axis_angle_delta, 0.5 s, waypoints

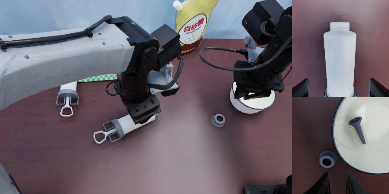R 245 -227 102, 0 6 -100, -18 -98 -6, 21. L 221 41 82, 1 -3 -100, -89 -45 0, 64. Camera -27 47 584, 49 -5 -87, -5 -100 3

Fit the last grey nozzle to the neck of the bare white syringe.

right position: 2.4 -3.6 0.1; rotation: 0.13 -0.07 0.99 22.0; gripper: 2.1
left gripper: 6.5
